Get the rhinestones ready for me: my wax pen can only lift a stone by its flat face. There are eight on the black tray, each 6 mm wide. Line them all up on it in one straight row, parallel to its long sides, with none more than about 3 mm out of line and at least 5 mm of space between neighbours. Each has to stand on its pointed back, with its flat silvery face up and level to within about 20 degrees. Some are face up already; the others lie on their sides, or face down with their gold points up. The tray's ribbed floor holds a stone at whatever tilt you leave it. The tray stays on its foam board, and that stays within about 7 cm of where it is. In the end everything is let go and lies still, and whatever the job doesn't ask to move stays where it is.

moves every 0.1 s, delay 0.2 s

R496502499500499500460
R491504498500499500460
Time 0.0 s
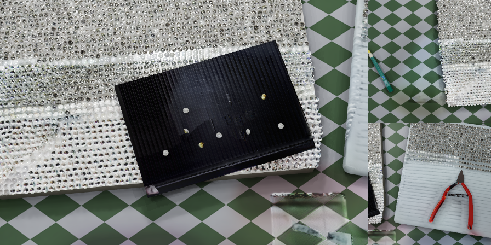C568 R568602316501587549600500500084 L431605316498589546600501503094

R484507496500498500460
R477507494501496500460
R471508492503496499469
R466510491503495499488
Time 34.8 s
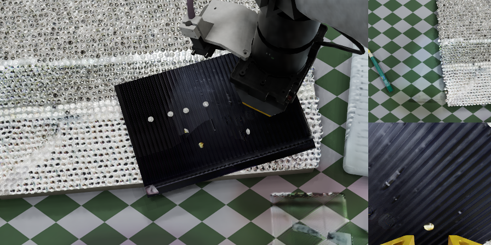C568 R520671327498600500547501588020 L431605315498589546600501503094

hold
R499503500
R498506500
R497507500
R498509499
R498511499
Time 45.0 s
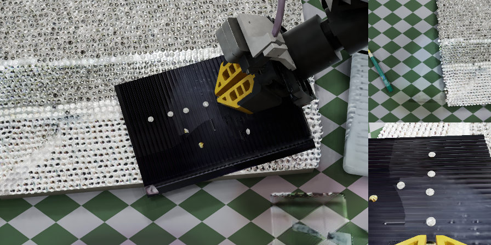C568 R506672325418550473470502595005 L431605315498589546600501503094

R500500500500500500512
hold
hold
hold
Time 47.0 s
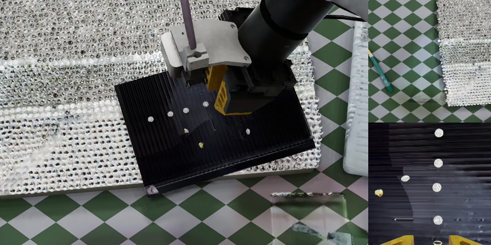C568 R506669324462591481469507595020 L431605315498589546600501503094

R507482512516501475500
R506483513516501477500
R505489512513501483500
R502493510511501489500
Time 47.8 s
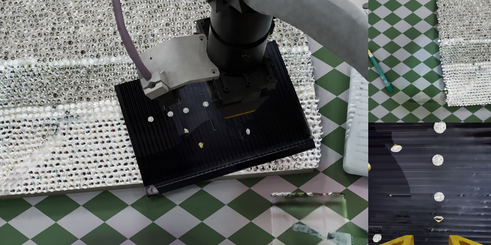C568 R509670325496600495471504596020 L431605315498589546600501503094

R496505501503499498500
R497506499502499497500
R498504498501499497500
R499501499501499497500
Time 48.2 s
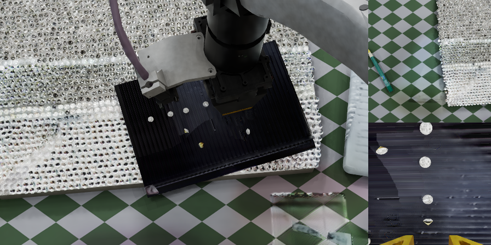C568 R508671326496600497471502596020 L431605315498589546600501503094

R499499499502499498500
R499499500502499498500
R499499499502499498500
R499498500
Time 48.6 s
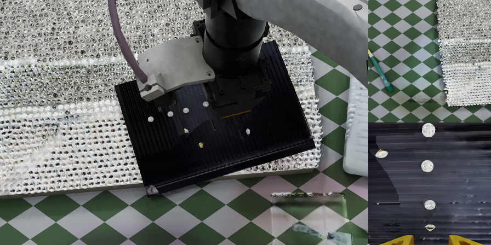C568 R508672326497600497471502596020 L431605315498589546600501503094

R499498500
R500498501
R500498501
R500498500
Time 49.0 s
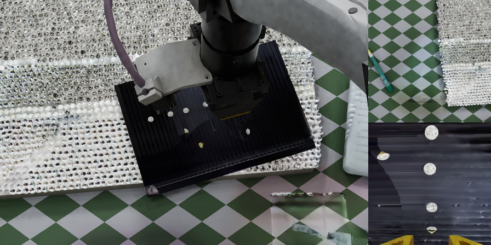C568 R508672326499600498470502595020 L431605315498589546600501503094

R499498500
R499498500
R499498501
R499498501
R499498501
R499498501
R499498501
R499498501
R499498501
R499498501
R499498501
R499498501
R499498500
R499498501
R499498501
R498500500
R497503500
R496504499
R497507498
R497509497
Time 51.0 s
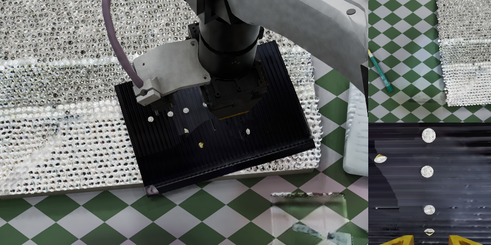C568 R507672326498600499470500595020 L431605315498589546600501503094

R499509496
R501509495
R503509495497500499500
R503509495497500499500
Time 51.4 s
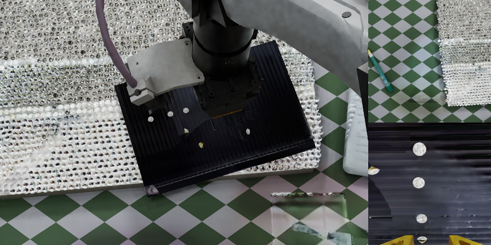C568 R506672326497600501470499595020 L431605315498589546600501503094

R503509495497500499500
R503508496
R502507497
R501506498
R501505498
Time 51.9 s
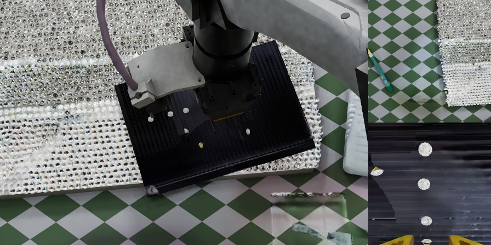C568 R506673326498600500470500595020 L431605315498589546600501503094

R501504499
R501503499
hold
hold
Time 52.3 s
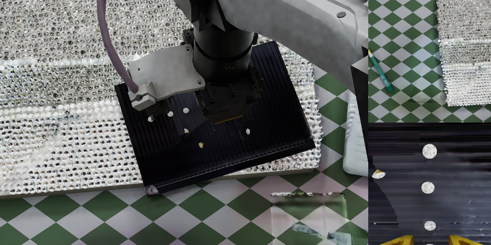C568 R506674325498600498470501595020 L431605315498589546600501503094

hold
hold
R500500501500500499485
R500500500500500499485
R500499501501500500495
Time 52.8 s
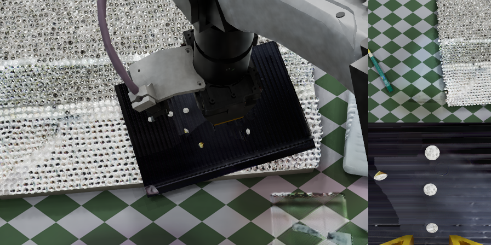C568 R506674325498600498470502595011 L431605315498589546600501503094

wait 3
R499494502
R498489503
R497480506
R495472510501501502500
R494475512500501508500
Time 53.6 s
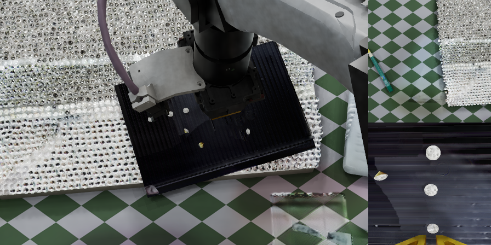C568 R506673324499600497470503595005 L431605315498589546600501503094

R494482509498500514500
R497486505495500519500
R498484503494499524500
R497483501494498527500
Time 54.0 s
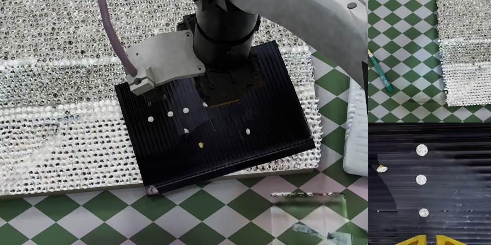C568 R506669327491599494471503596005 L431605315498589546600501503094

R496482498494498529500
R495479498495497530500
R495477498495497531500
R495477498496497531500
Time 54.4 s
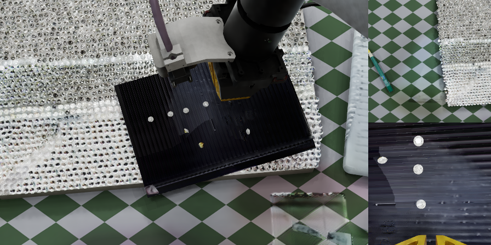C568 R507670327467593485473506596005 L431605315498589546600501503094

R496479498496497531500
R496482497496498531500
R497485497495498531500
R497490496493498530500
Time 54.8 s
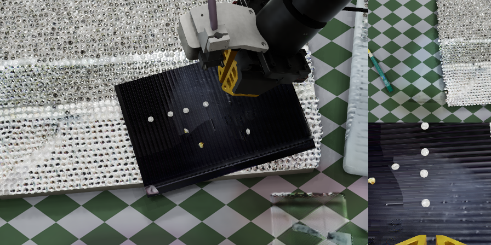C568 R509666327440578480472503596005 L431605315498589546600501503094

R497494496493498529500
R496498496495498525500
R496499497497499522500
R494502497498499515500
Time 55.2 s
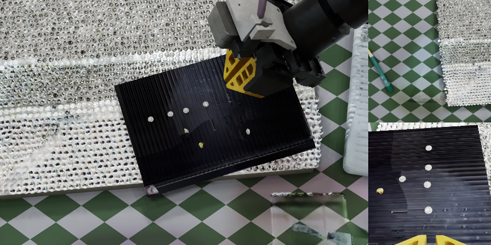C568 R509667327425562475471503596005 L431605315498589546600501503094

R493504496499500510500
R493505497500500506500
R494505498500500504500
R495505498499501504500
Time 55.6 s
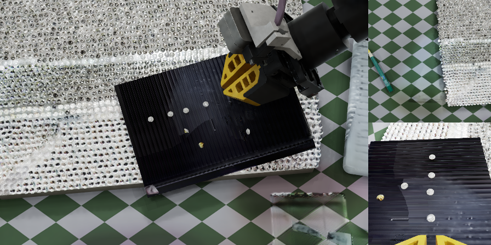C568 R508669326420553474470502595005 L431605315498589546600501503094

R495506497498501503500
R494505497497501503500
R494505497497500502500
R494503496497500502500
